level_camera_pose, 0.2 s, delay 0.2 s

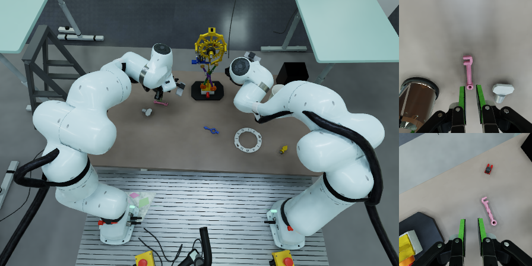R 238 927 753, 23 84 49, 89 2 -45, 22. L -196 985 698, -17 98 3, -19 -1 -98, 20. Camera 1050, 1 90 44, 100 -1 0
R559732438523584549589502455022 L451746424483598503481499402020

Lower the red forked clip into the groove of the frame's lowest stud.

R575736454510598515574503432022 L451746424483598503481500402020
